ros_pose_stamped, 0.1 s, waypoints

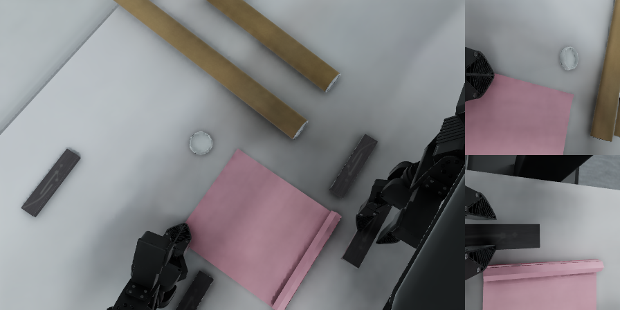R 78 -138 68, -7 39 -92, 99 14 -1, 32. L 330 81 18, 25 -68 -69, -94 -34 0, 0. Camera 194 96 844, 19 -22 -96, -76 -66 0
right_pose: {position: {x: 0.0778, y: -0.1379, z: 0.0681}, orientation: {x: -0.644, y: -0.738, z: -0.128, w: 0.156}}
right_gripper: {position: 0.0320}
left_pose: {position: {x: 0.3303, y: 0.0813, z: 0.0178}, orientation: {x: 0.752, y: -0.530, z: 0.321, w: 0.225}}
left_gripper: {position: 0.0000}

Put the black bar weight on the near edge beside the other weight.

right_pose: {position: {x: 0.0843, y: -0.1652, z: 0.0661}, orientation: {x: -0.634, y: -0.750, z: -0.123, w: 0.144}}
right_gripper: {position: 0.0185}
left_pose: {position: {x: 0.3277, y: 0.0829, z: 0.0126}, orientation: {x: 0.756, y: -0.528, z: 0.316, w: 0.224}}
